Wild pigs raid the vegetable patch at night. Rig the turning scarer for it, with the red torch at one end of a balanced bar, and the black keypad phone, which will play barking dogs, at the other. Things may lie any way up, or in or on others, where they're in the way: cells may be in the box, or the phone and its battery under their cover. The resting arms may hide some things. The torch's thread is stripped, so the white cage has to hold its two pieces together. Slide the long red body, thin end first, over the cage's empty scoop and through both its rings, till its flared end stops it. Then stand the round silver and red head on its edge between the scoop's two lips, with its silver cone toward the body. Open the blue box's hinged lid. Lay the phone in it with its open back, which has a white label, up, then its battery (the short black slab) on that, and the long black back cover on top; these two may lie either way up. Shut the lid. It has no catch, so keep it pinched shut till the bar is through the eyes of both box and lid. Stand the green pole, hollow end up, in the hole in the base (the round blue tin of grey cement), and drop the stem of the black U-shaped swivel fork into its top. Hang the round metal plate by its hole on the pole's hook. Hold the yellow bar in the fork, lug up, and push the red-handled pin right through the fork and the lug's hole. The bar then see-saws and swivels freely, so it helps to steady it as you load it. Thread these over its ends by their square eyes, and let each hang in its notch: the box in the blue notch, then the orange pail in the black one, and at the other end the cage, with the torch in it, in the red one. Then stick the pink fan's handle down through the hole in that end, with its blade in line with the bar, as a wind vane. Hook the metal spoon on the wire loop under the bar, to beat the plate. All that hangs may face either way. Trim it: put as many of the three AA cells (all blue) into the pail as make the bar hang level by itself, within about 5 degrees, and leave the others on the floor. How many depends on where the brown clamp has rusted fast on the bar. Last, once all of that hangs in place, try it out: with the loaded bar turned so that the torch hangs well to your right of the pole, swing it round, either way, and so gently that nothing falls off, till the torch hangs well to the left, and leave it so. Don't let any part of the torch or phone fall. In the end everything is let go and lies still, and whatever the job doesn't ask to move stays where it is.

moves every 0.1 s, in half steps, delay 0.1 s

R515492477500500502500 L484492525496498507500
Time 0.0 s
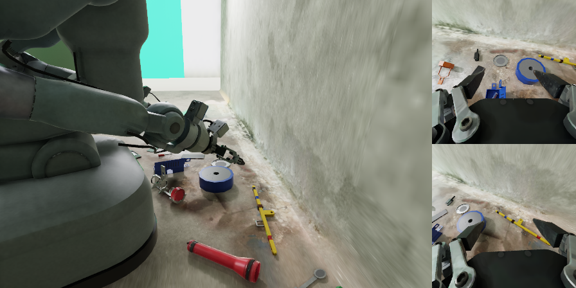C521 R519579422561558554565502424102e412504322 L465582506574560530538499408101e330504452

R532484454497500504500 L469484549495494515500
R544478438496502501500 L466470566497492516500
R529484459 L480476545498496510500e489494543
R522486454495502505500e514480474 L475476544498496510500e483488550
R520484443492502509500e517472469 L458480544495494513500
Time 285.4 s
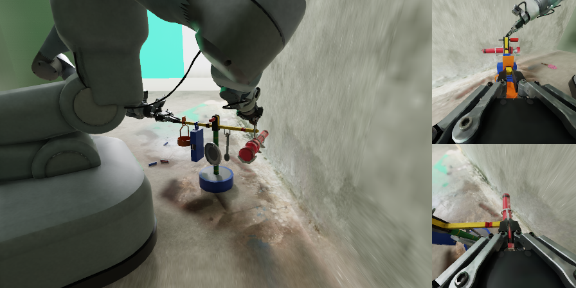C521 R543562465535565568590497456005e512492326 L465569503588518456456500410012e335508493

R488498508
R486500507
R486500507
R486500507
R486500507
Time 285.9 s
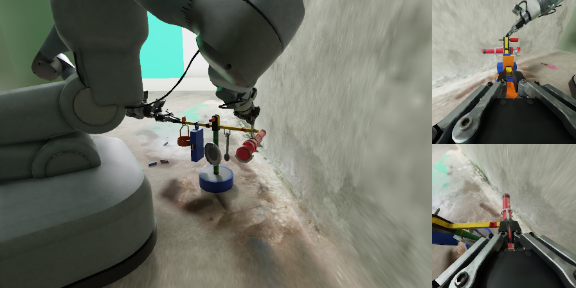C521 R540562467535565568590497456005e512493327 L465569503588518456456500410012e335508493

R486500507e509498508
R486500507e511494508
R486498507
R486498507
R486498507
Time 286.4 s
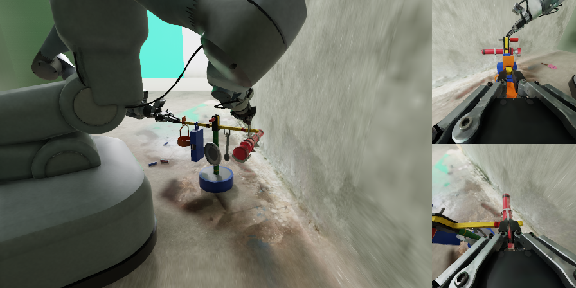C521 R537562468535565568590497456005e513494329 L465569503588518456456500410012e335508493

R486500507
R486502507
R487500505
R487500505
R486500507
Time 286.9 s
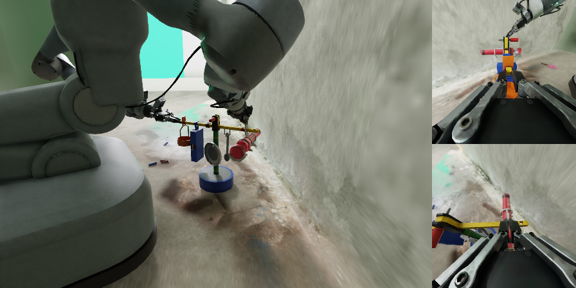C521 R534562469535565568590497456005e514495330 L465569503588518456456500410012e335508493

R486500507e511496508
R493504503e511492506
R500506502
R504504501
hold
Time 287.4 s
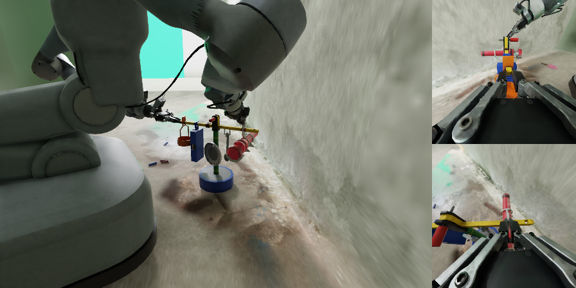C521 R532563470534565568590498457005e515495331 L465569503588518456456500410012e335508493

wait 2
R502498500500502500518
R502498500500502500518
R500500500500500500514
R498500500500500500505
hold
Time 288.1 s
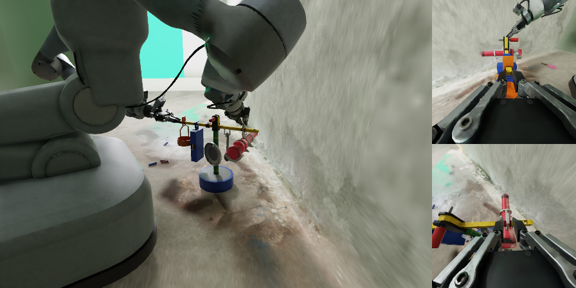C521 R533563470535565568590497456021e515494331 L465569503588518456456500410012e335508493

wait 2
R489476483
R480454467
R480470447495488497510
R483496435491478494510
R496508452491486494507
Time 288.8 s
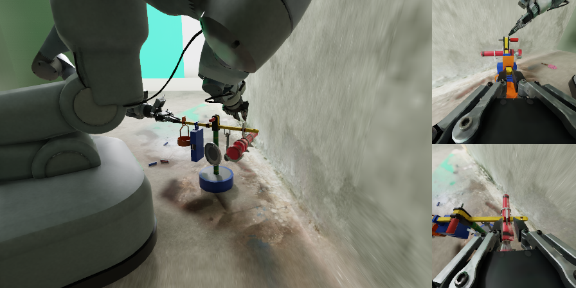C521 R530557465534565569591496459024e514489325 L465569503588518456456500410012e335508493

R496518458491484494500
R495530448488474491500
R505532448487482493500
R505532448489482492500
R500534441488474489500
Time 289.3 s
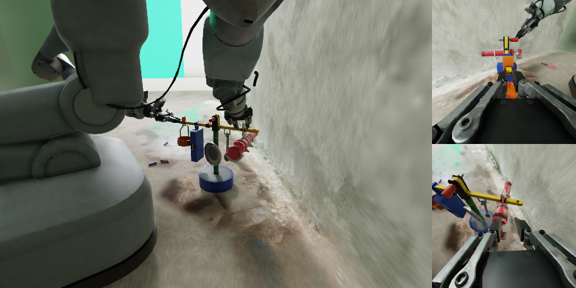C521 R529562451525569568597485479031e511476316 L465569503588518456456500410012e335508493

R503534446487482493500
R506530450487482493500
R502534443488474489500
R507530446489482492500
R503532446487482493500
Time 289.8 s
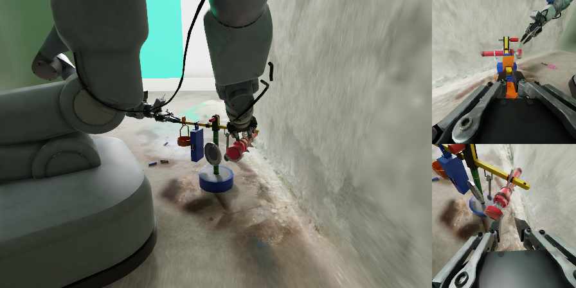C521 R529569439518573566597476501031e508468312 L465569503588518456456500410012e335508493

R502534443486476489500
R507530448489484492500
R503530447489482494500
R501536439486474491500
R505530448487482493500
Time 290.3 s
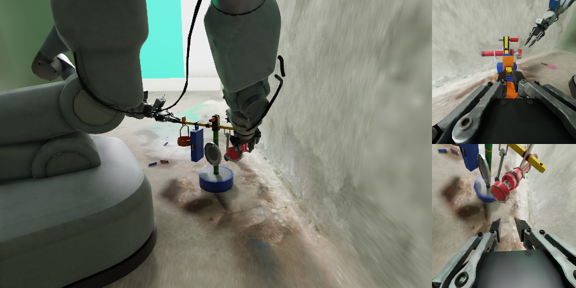C521 R529577426511579560592469524031e506463309 L465569503588518456456500410012e335508493

R506528450489482492500
R502532441488476489500
R503532446487484493500
R501532447487482493500
R498536440488474491500
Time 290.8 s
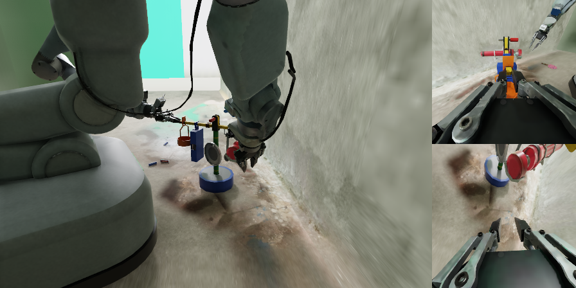C521 R530583414507584554584465542031e505461308 L465569503588518456456500410012e335508493

R501530445489482494500
R502530443488482491500
R501534439486476489500
R499532447489482494500
R499532447489482494500
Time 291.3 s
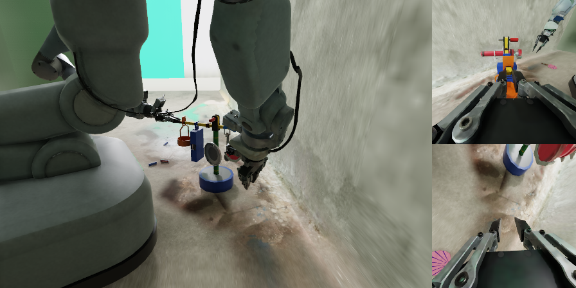C521 R530591401504588546568463564031e504459307 L465569503588518456456500410012e335508493

R499536436486476491500
R499530445487482493500
R501528447489482494500
R499534438488476491500
R499530445487482493500
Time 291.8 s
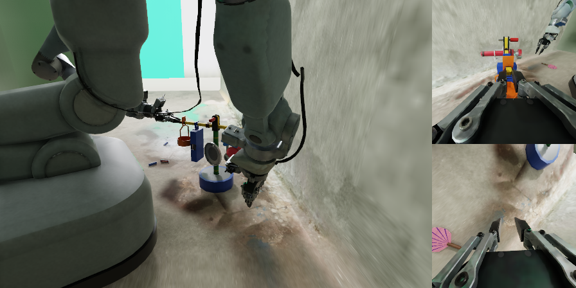C521 R530598389503592538550466579031e504459307 L465569503588518456456500410012e335508493

R499530447487482493500
R500534441488474489500
R497530446489482494500
R497530446489482494500
R498534440488474489500
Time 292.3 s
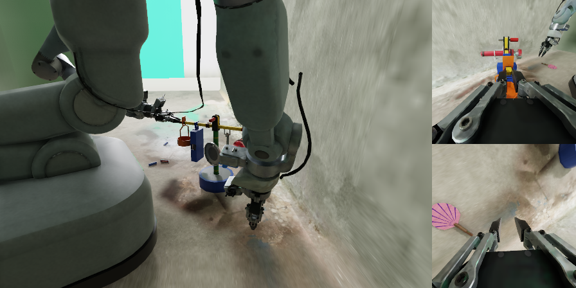C521 R531605376504596529531471591031e504459307 L465569503588518456456500410012e335508493

R495530446489482494500
R495528448487482493500
R500534441486476489500
R496528450489482494500
R497530446489482494500
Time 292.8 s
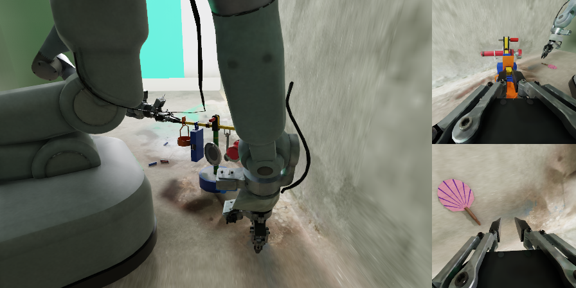C521 R531612364507597521510478597031e504461308 L465569503588518456456500410012e335508493

R500534441488476489500
R495530446489482494500
R497526448489482494500
R500528449488480491500e493514496
R495528446487482493500e491516496
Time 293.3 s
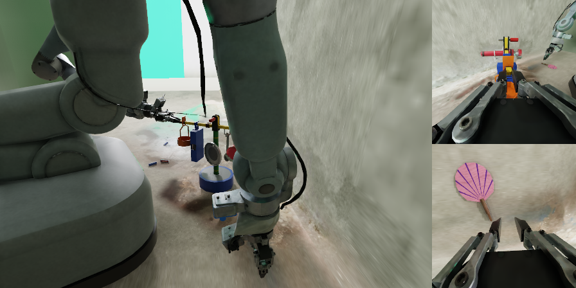C521 R531619351512598513488488599031e504463308 L465569503588518456456500410012e335508493

R500516469495490495500
R503512476497494495500
R503512474495492495500
R499514473495490497500
R497512477495492497500
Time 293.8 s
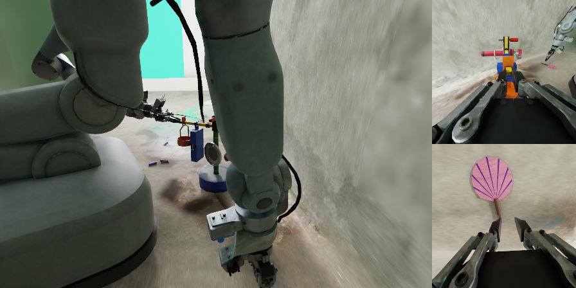C521 R531624343515598509477495597031e503465308 L465569503588518456456500410012e335508493

R498510479495494497500
R498510481496496499500
R498510481496496499500
R498508481496494497500
R497508483496494497500
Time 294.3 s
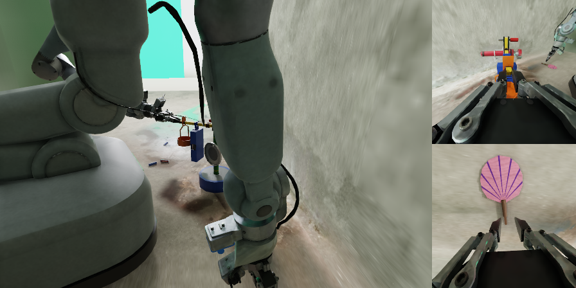C521 R531626340517598507471498596031e503467308 L465569503588518456456500410012e335508493

R498506489
R499502494
R499500496
R499500496
R499500496
R499500496
R499500496
R499500496
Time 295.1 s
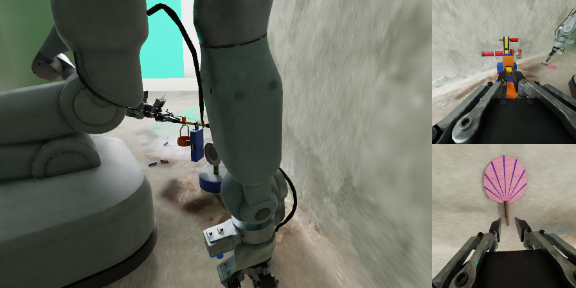C521 R531627338518598506469500595031e503467308 L465569503588518456456500410012e335508493

hold
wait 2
R500508500
R500516500
R502522500500500498500
R502522498
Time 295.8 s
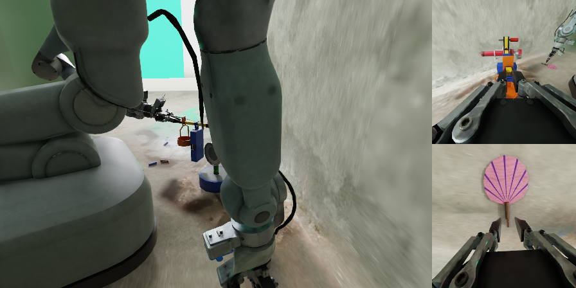C521 R531628338518598506469500595031e504469309 L465569503588518456456500410012e335508493

R500520498498500498500
R502520500
R500514500
R502510498
R502512498
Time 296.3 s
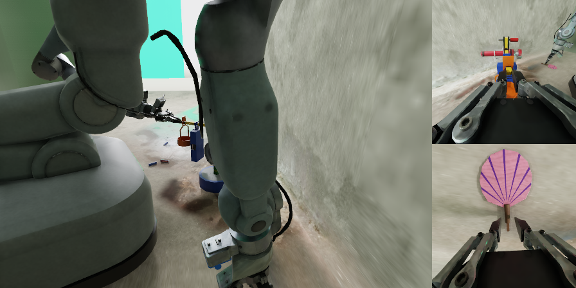C521 R531633338519598505470501595031e504473310 L465569503588518456456500410012e335508493

R502516502
R502516500
R504516499
R502510498500498498469
R500504500500498498469
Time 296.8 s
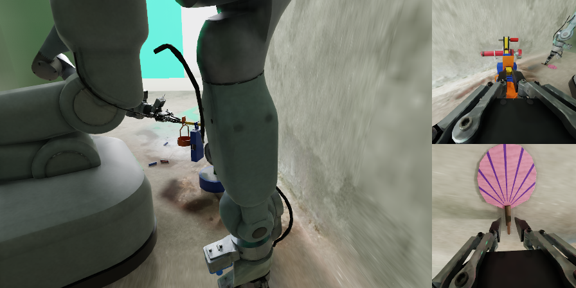C521 R532636338519598505470501595031e504476311 L465569503588518456456500410012e335508493

R498500500500500500480
R498500500500500502490
R498500500500500502490
R500500500500500500490
hold
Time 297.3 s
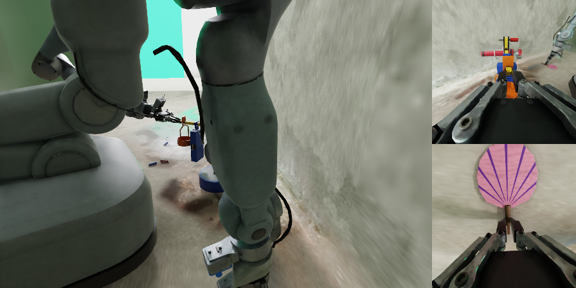C521 R531636338520598506469501595011e504475311 L465569503588518456456500410012e335508493

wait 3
R503472507502502500490
R504444511502504502490
R513446537507510508490
R520460570512514513490
R525468575512514513490
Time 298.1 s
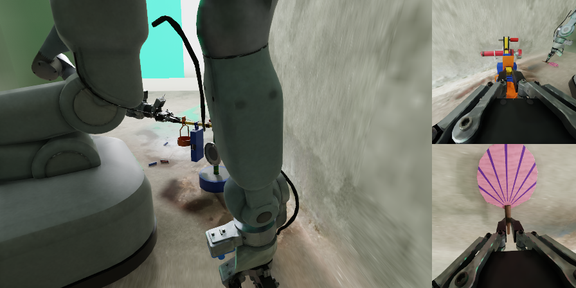C521 R532628341515599507474498597011e504469309 L465569503588518456456500410012e335508493

R528474569512516513490
R526478571511518515490
R528482569512518513490
R530480570512518513490
R529480567511518515490
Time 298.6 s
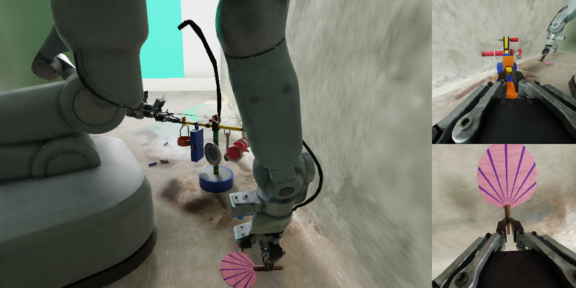C521 R536622359503599515491485598011e506471311 L465569503588518456456500410012e335508493

R530480570512516513490
R531482568510516512490
R528482569511518515490
R530480570512518513490
R532480564510518512490
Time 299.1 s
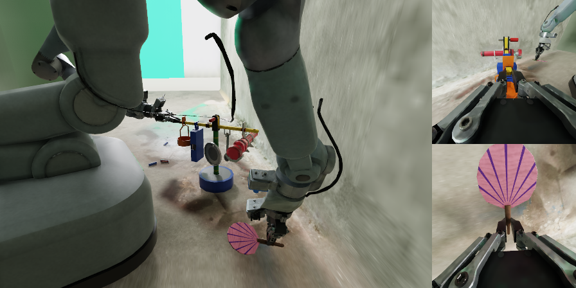C521 R541618376493597525510476597011e509476315 L465569503588518456456500410012e335508493

R529480567511518515490
R529480567511518515490
R529478565512518513490
R527474567511518515490
R524476560512518513490
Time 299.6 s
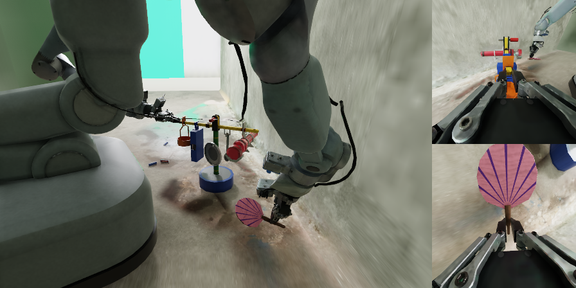C521 R546614392484592536529470591011e512481320 L465569503588518456456500410012e335508493

R528466563516520513490
R523454566517524518490
R525440568521526517490
R520434561521528515490
R515428546521528515490
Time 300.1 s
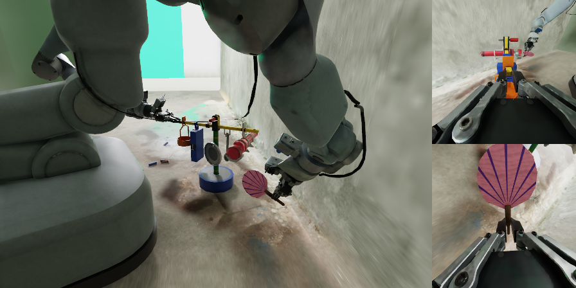C521 R551603409480582553553463576011e514483322 L465569503588518456456500410012e335508493

R507422542523526515490
R503420535524526513490
R501416535524526513490e474476466
R497414532524526513490e474474468
R497412534524526511490
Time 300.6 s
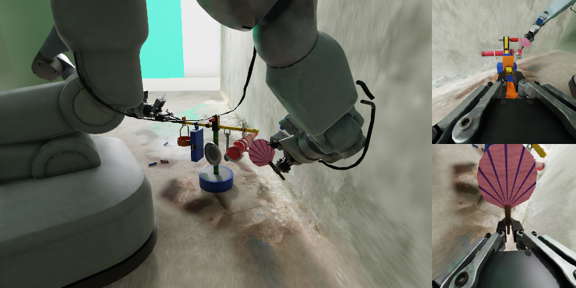C521 R553582418487566574575458551011e510477316 L465569503588518456456500410012e335508493

R495418534524526513490
R492420537523524515490
R494430540521524515490
R495436542521526515490
R492448547521526519490
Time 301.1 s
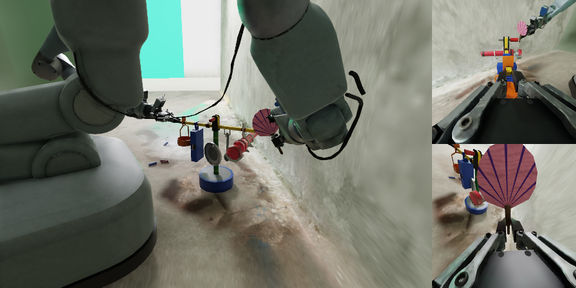C521 R554563427500549587589461522011e506470310 L465569503588518456456500410012e335508493

R492458549520526521490
R493472554520526521490
R490484557518524522490
R487492561517524524490
R487494563517524524490
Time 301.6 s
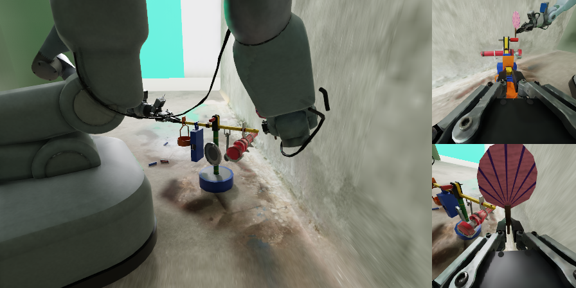C521 R553555439515534593597477493011e505472310 L465569503588518456456500410012e335508493

R481494561518524520490e490554510
R479488561519526518490e485556511
R471470559522530513490
R463458560523530505490
R458468555518520502490
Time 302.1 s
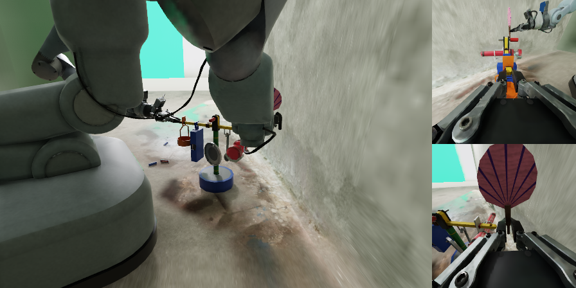C521 R551553452533524591594494468011e503483313 L465569503588518456456500410012e335508493

R464484544512512502490
R479494532506508501490
R482496527504506501490
R488496518
R491504512
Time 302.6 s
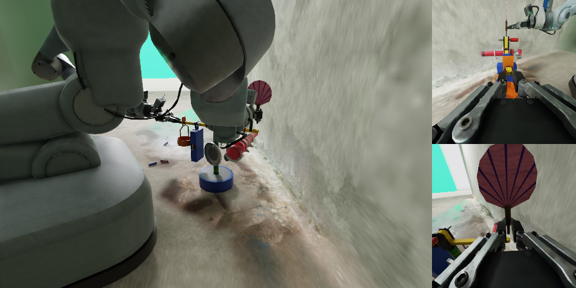C521 R543549463544515588590498455011e501494317 L465569503588518456456500410012e335508493

R496510507
R497514505
R499514506
R498514508e490520508
R499512506e491518506
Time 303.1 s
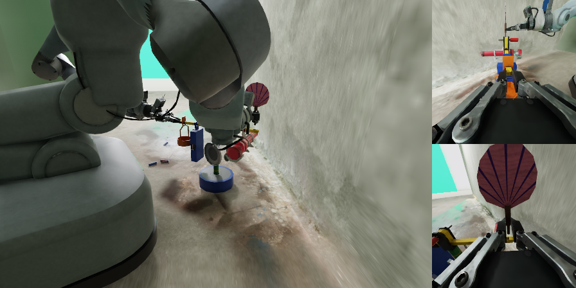C521 R542551465544515588590498456011e501497319 L465569503588518456456500410012e335508493

R502506500
hold
hold
R504496501
R504498501
R502498500
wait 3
R502502500502500498490
R500506500
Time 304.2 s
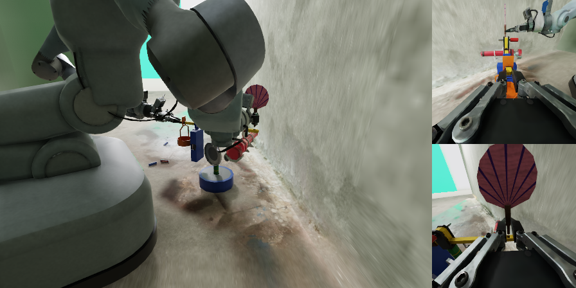C521 R542552465544515588590498455012e499499320 L465569503588518456456500410012e335508493

R500512500
R500512500
R498508500
R498506500
R498504500
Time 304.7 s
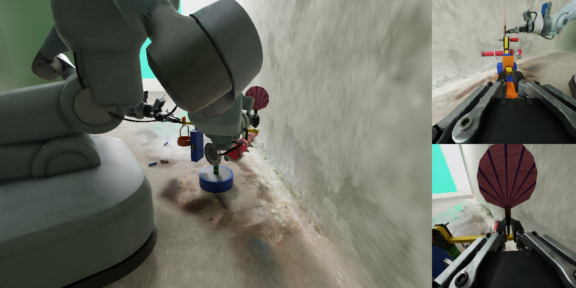C521 R542554465545514588589498455012e499500320 L465569503588518456456500410012e335508493

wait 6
R498504500
R498508500
R498512500
R500512500
R500514500
R500514500500498498490
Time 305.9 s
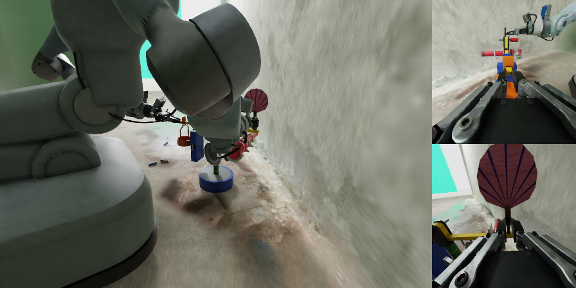C521 R542556465544514589589498455012e498501321 L465569503588518456456500410012e335508493

R500512498
R500512498
R500512500
R500514500
R500516498
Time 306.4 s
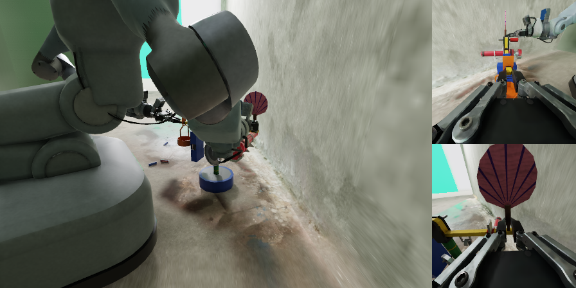C521 R542559465544514589590498456012e498503322 L466569503588518456456500410012e335508493

R500516498
R500514500
R502508500
hold
hold
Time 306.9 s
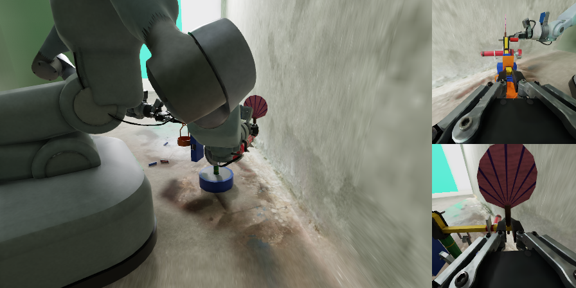C521 R542562465544514589590498456012e498504323 L465569503588518456456500410012e335508493

hold
hold
R500498500500500500514
R500498500500500500514
R500498500500500500511
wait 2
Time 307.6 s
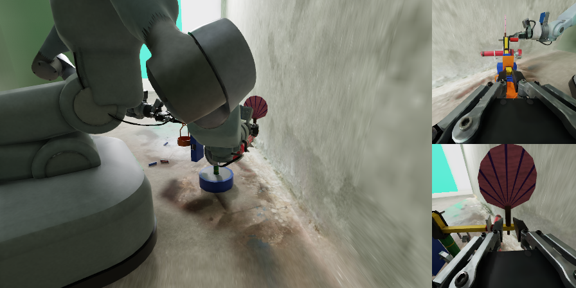C521 R542562465544514589590498456023e498504323 L465569503588518456456500410012e335508493

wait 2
R489498475
R477494452
R481492437500492502536
R490486432500482502536
R504492452498488500526
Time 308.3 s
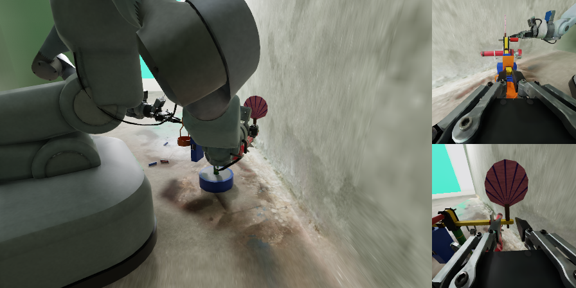C521 R538560456539514591592499460042e498496317 L465569503588518456456500410012e335508492

R512492453496482499509
R513484446498472502500e503446474 Le500508488
R529488449496482497500e498462479 Le501508486
R527490450498482498500 L505496507502504502490
R517488440498472502500 L509494516503508505490
